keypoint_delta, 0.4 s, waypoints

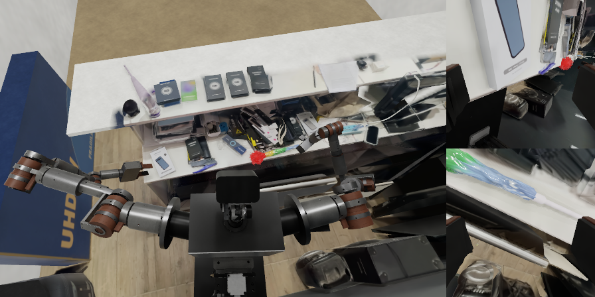R 475 1215 657, 1 96 28, 77 -18 62, 72. L -439 1242 514, 77 53 34, 49 -85 20, 71. Camera 1325, 0 89 46, 100 0 0

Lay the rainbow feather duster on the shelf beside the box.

R500500500 L494492497502496499498504497
